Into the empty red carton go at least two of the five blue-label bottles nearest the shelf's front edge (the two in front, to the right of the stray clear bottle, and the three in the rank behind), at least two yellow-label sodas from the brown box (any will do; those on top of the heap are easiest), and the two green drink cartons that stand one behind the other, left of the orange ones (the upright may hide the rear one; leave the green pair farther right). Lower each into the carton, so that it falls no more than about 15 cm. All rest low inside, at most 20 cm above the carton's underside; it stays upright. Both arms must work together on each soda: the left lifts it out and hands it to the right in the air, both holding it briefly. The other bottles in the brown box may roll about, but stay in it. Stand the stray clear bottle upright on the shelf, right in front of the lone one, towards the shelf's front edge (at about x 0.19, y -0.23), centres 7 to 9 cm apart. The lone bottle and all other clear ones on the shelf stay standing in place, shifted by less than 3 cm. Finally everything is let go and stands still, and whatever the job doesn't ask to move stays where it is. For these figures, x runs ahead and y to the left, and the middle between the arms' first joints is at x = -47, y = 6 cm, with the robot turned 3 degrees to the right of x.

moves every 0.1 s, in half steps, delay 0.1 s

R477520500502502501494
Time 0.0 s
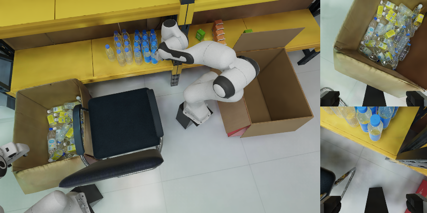C571 R511770435500600498579501562079e581681346 L304767261500600498578501563078e377682174

R454540500503502502494
R434562499505504504500
R441560494
R435568495500504503496
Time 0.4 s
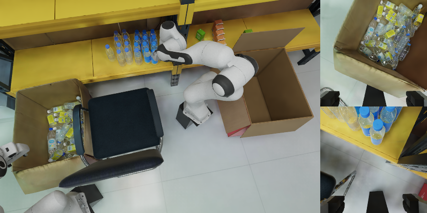C571 R506773436498600501579501562070e579680348 L304767261500600498578501563078e377682174

R430568498
R420572501502504504500
R437558499
R431558504500504503496
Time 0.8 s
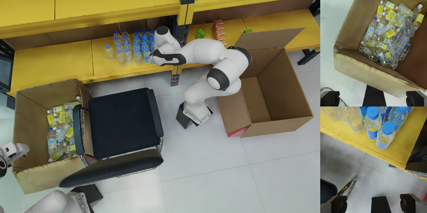C571 R498781436497600504579500561064e572677356 L304767261500600498578501563078e377682174

R424556509502504504500
R412558514503504505500
R429550510500504503505
R424548519500502503500
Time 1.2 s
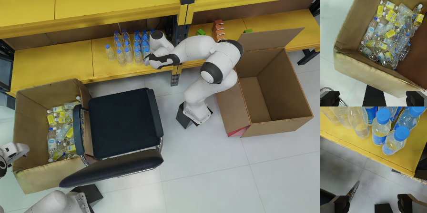C571 R489788437495600507579500561058e564675364 L304767261500600498578501563078e377682174

R418544529502502504500
R409544537503500505500
R428538530
R431528542503498500500
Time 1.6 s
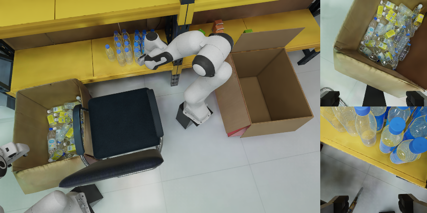C571 R479792440492599508580502560060e556675372 L304767261500600498578501563078e377682174

R432516553504496501500
R425506566508494503500
R442506554506496502500
R449502561506496499500
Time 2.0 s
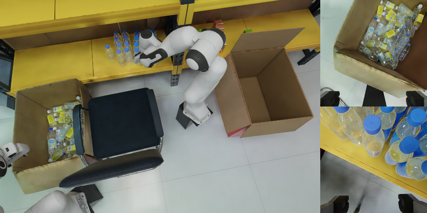C571 R469793447490599510578502562060e549676379 L304767261500600498578501563078e377682174

R452496570506494499500
R453490578507494501500
R462492567506494499500
R469502562504492498500
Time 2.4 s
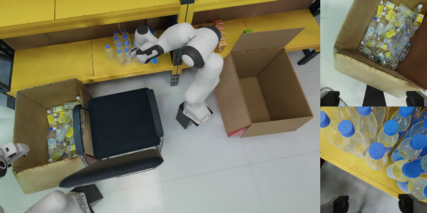C571 R462790455487598513577502564060e545677385 L304767261500600498578501563078e377682174

R473508553502492497500
R477512548501492496500
R480514545501492496500
R482514539501494496500
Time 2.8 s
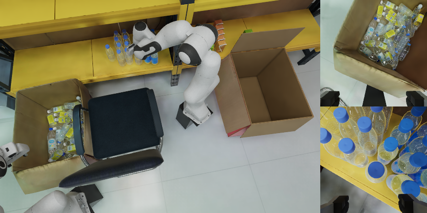C571 R458789461485598514576502565060e542679388 L304767261500600498578501563078e377682174

R487512533501494496500
R489512530501494496500
R490510528501494496500
R492510529501494496500
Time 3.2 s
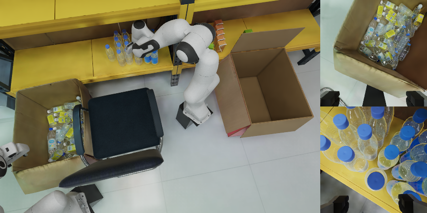C571 R455789465484598515575502566060e540680391 L304767261500600498578501563078e377682174

R493510528501494496500
R495512522499496494500
R499512517499496494500
R500512513499496494500
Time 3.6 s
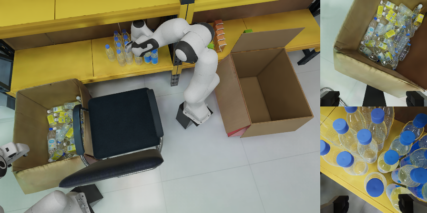C571 R454789467484598515574502567060e539681393 L304767261500600498578501563078e377682174

R501512511499496494500
R503510510499496494500
R503510510499496494500
R503508510
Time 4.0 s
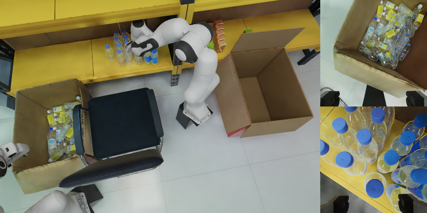C571 R454789467485598515574502568060e538681393 L304767261500600498578501563078e377682174

R501506508
R499504504
hold
hold
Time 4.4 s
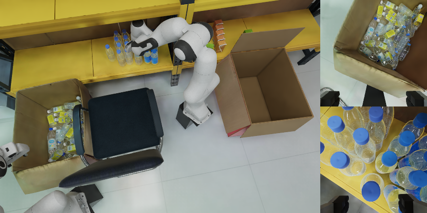C571 R454790469486598514573500568060e538682394 L304767261500600498578501563078e377682174

R498498496
R499498494
R501498496
hold
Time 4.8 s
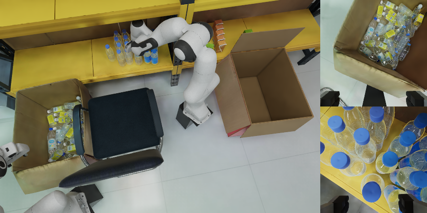C571 R454790469486598514573500569060e537682395 L304767261500600498578501563078e377682174

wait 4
R500516500
R498532499
R496542499
R494548501
R490546503
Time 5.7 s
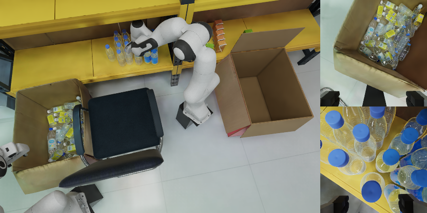C571 R454793468487598513572500569060e537682396 L304767261500600498578501563078e377682174

R489538504
R489532504505504504500
R491528505505504504500
R491528505503504505500
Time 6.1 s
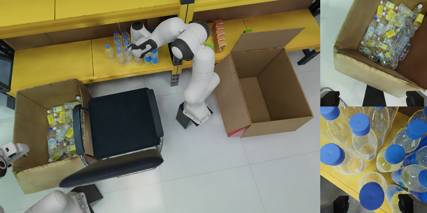C571 R454798468488598513572500569060e535684398 L304767261500600498578501563078e377682174

R491528505502504504500
R491522505
R492518504
R491512505505504504500
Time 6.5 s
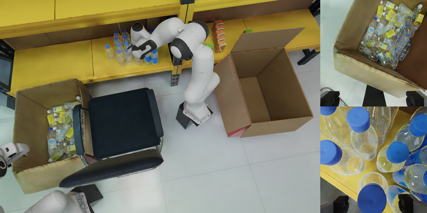C571 R454800468488598513572500569060e534685399 L304767261500600498578501563078e377682174

R491508505505504504500
R491508505505504504500
R491508505503502505500
R493508505
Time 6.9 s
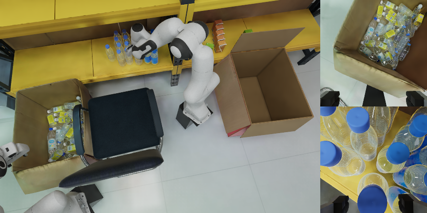C571 R453801469487598514573500569060e533685399 L304767261500600498578501563078e377682174

R496508502
R498504499
hold
hold
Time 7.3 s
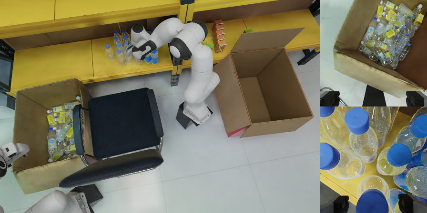C571 R453802469486598515573500569060e533686400 L304767261500600498578501563078e377682174

hold
hold
R503498500
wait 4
R501498498500500500460
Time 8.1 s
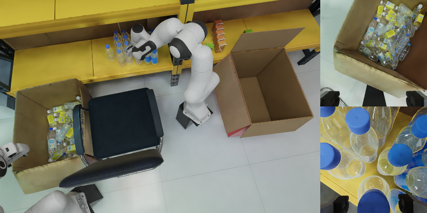C571 R452802469486598515573500569060e532686400 L304767261500600498578501563078e377682174

R501498498500500500460
R501498498500500500460
R501498498500500500471
R503498500500500500471
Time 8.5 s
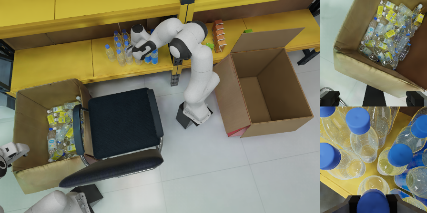C571 R452802469486598515573500569029e532686400 L304767261500600498578501563078e377682174

R503498500500500500472
R503474500
R503450500
R503450500
R501454498
R502464497
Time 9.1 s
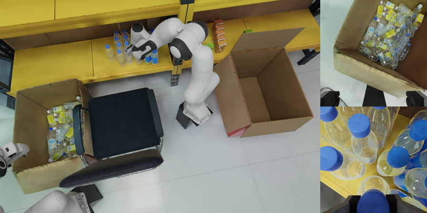C571 R452800469485598516573500569029e533685399 L304767261500600498578501563078e377682174

R502474497
R504480495
R504482495
R501482496
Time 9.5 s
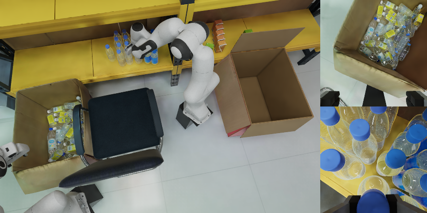C571 R453798469486598516573500568029e534684398 L304767261500600498578501563078e377682174

R500484497
R498490499
R498496499
hold
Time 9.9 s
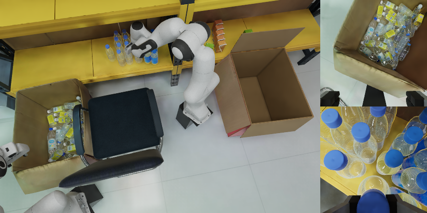C571 R453795469486598515573500568029e535683397 L304767261500600498578501563078e377682174

R499504502
R500504503
R500504503
R500504503
R500504503
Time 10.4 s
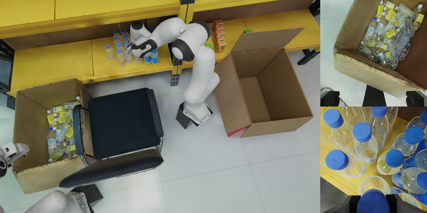C571 R453795469486598515573500569029e535683397 L304767261500600498578501563078e377682174

R499504502
R499504502
R497504500
R497504500
R492504471500494500490
R488504442500488500490
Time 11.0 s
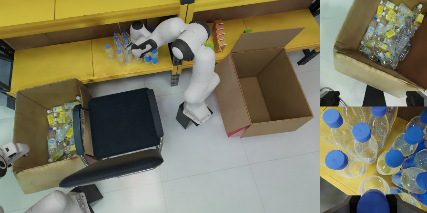C571 R453795469486598515573500569029e535683397 L304767261500600498578501563078e377682174

R484502424500486500490
R468496418502486501490
R453488421503488502490
R445482431505492504490
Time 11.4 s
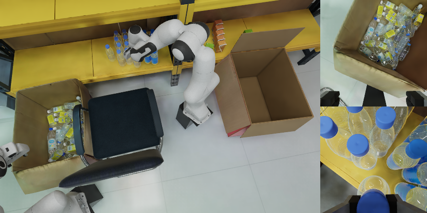C571 R449798459486598512567501574029e535683395 L304767261500600498578501563078e377682174

R431482442505496504490
R421484455506500502490
R416486467506502502490
R406494477506502499490
